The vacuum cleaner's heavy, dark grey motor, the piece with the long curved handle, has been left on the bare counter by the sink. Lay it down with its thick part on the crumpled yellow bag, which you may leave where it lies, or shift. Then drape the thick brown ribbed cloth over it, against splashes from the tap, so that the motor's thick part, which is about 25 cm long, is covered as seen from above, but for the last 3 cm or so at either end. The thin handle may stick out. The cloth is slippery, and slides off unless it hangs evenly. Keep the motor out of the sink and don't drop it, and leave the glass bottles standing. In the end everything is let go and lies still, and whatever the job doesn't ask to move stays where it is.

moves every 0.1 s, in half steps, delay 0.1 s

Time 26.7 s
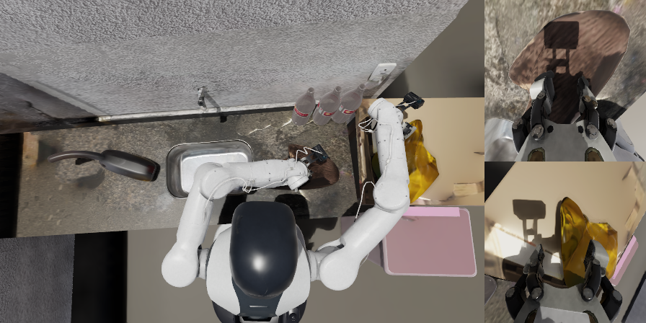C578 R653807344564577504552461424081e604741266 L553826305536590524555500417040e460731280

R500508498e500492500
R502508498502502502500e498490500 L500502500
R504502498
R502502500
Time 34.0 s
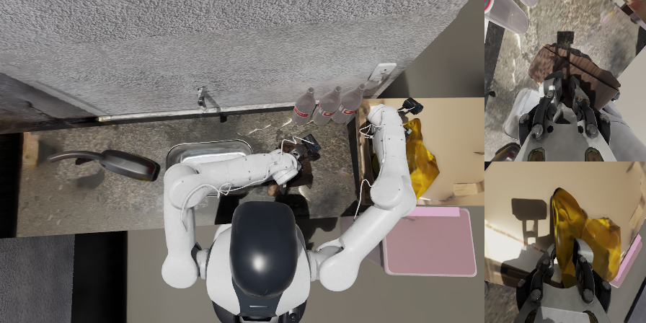C578 R654811340563577504552462423031e601732266 L537792307536590525556501417009e444705273

R498498500 L482472503
Re486490507 L484472503
R500496500e484488509 L486472503e489474483
R502494498 L488474503e491474481
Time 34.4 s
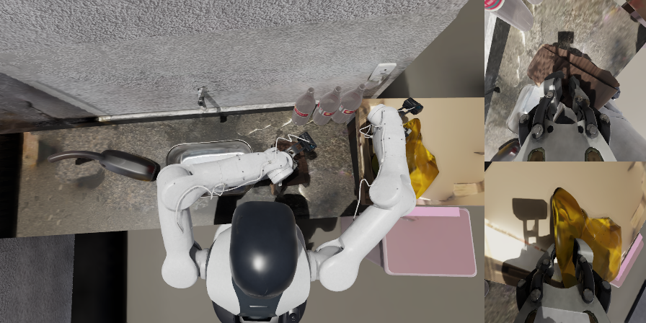C578 R653811340563577504552462423031e600731266 L533788307535590525556501417009e440702272

L488476507
R500500500 L488478505
R500498500 L490480505
L492482504
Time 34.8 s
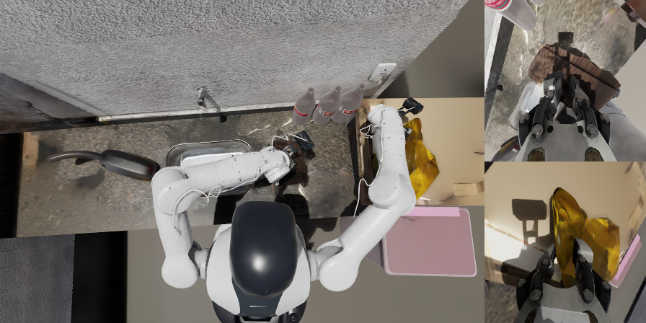C578 R654810340564577504552462423030e599730267 L531784308536590525556501417009e438699270

Re486492507 L492482502
Re484490509 L492484502
R502496498 L494484502
L496486502e497486488
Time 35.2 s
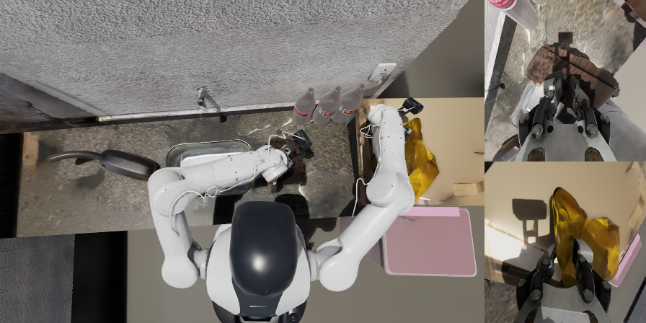C578 R653810340563577504552462423030e598729267 L529782308536590525556501417009e435698269

L496486502e499486488
R500500500 L496486504
Re483492509 L496488502
Re481492509 L496488502
